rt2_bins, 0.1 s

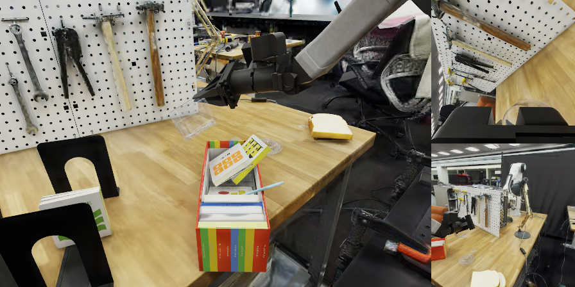R 624 135 162, 91 35 -21, -4 -43 -90, 5. Camera 117 524 383, 66 -58 -48, -67 -74 -3

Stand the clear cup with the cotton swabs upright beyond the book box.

0 130 133 128 114 128 132 255
